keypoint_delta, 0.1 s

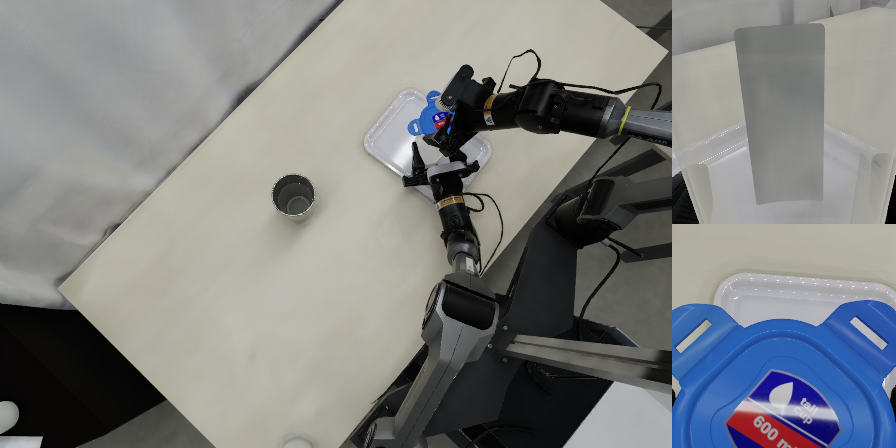R 201 785 345, -45 85 27, 54 3 84, 87. L 204 899 336, -21 16 96, 98 1 21, 66. Camera 965, -1 98 18, 100 1 0

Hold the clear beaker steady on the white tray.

R507503497501496511489497492 L500500500493500498507500502
